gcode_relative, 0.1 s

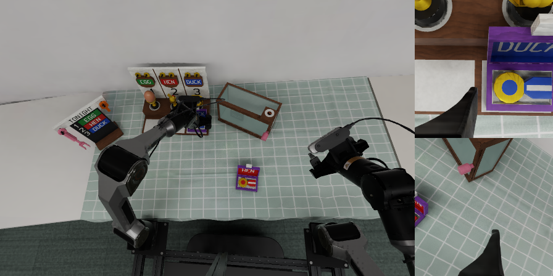R 217 -261 248, 60 10 -79, 48 -84 26, 65. L 409 134 58, 35 -1 -94, -5 -100 0, 91. Camera 0 0 850, 39 10 -91, 2 -100 -9

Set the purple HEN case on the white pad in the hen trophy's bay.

T1 G91 G1 X0.0 Y0.0 Z0.0 A0.0 B0.0 C0.0 S65.9
T2 G91 G1 X-17.4 Y-11.1 Z6.0 A0.3 B0.3 C-0.6 S90.5
